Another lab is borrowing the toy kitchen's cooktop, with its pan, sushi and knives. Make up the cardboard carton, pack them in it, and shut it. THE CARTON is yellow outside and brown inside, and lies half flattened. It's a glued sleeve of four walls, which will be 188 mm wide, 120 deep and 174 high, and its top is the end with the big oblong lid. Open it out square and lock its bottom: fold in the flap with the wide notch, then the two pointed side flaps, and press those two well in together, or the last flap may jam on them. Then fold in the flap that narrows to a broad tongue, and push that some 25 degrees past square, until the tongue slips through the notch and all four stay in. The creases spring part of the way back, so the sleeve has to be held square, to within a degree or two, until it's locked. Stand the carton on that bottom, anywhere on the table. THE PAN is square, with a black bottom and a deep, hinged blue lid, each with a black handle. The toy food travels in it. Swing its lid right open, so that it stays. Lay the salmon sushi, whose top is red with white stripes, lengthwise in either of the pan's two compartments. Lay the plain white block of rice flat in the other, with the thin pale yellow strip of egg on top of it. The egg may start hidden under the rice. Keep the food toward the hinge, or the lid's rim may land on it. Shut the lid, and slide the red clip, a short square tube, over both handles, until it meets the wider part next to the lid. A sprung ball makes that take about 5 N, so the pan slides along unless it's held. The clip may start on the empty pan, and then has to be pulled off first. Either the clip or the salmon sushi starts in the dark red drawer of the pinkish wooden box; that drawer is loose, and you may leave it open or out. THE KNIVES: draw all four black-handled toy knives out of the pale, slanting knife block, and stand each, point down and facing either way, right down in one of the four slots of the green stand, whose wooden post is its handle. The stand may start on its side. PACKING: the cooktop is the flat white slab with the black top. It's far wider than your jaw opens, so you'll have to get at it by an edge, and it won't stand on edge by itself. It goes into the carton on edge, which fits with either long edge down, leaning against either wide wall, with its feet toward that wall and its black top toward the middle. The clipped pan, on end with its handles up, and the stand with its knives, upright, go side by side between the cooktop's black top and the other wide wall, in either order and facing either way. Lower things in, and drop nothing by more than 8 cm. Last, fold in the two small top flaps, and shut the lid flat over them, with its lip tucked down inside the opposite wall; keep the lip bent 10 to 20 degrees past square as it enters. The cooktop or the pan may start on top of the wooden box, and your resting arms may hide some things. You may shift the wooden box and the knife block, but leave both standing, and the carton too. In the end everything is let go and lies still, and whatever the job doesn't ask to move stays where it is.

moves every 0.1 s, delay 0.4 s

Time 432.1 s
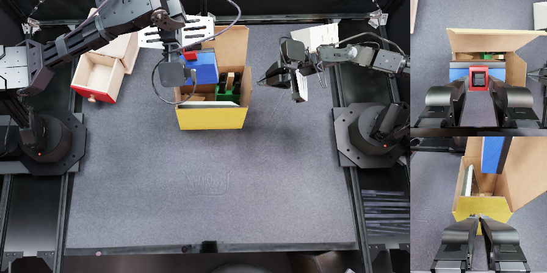C573 R529699346417556498503501400000 L487671352518596523598481501027

L504495498
L504497497
L503498498
L502499497
L502499497
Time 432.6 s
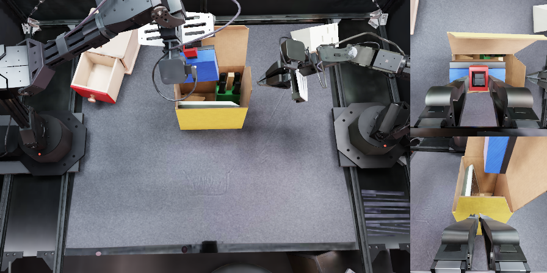C573 R529699346417556498503501400000 L488670353519595523598480502027

L501499498
hold
hold
hold
L503509501501500504490
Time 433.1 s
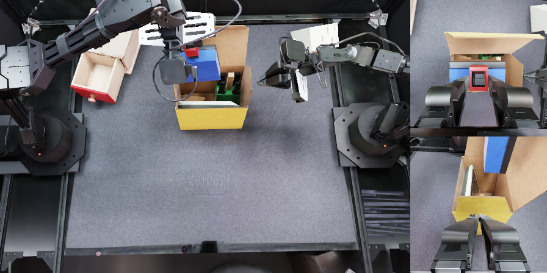C573 R529699346417556498503501400000 L488669353520595523598479501027

L505517501502500508490
L506524500503501510490
L506524500503501511490
L503524500502501508490
L500525500501501507490
L497525500501501504490
L495528500
